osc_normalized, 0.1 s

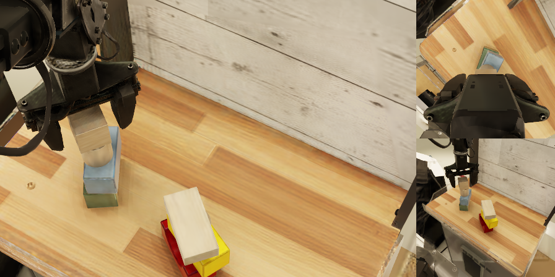R 266 106 111, 1 1 -100, 80 -60 0, 51. Camera 17 -154 612, 48 27 -84, 49 -87 0

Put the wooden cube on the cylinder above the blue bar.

[-0.002, -0.002, 0.044, 0.000, 0.000, 0.000, -1.00]
